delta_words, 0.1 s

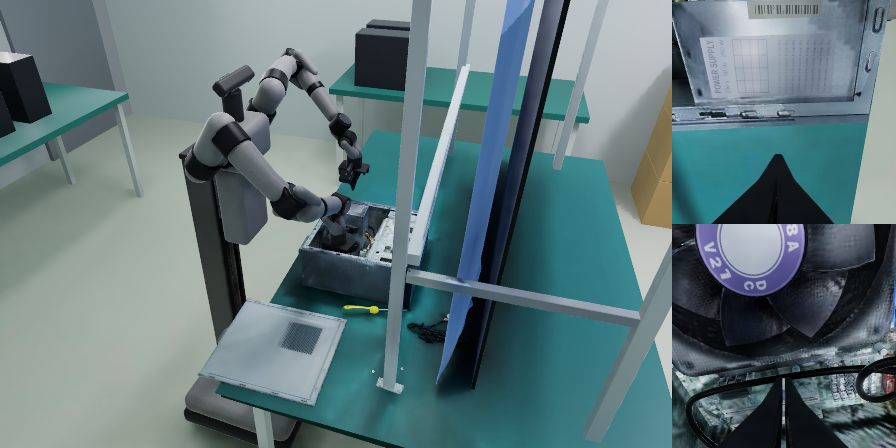R 8 1090 1354, 0 100 -3, 86 -2 -51, 1. L 65 937 1615, -2 100 0, -94 -2 35, 0. Camera 1153, 0 56 83, 100 0 0

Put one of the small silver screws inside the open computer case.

R down 6 away 5 tipaway 1 close 1 L right 0 tipaway 0
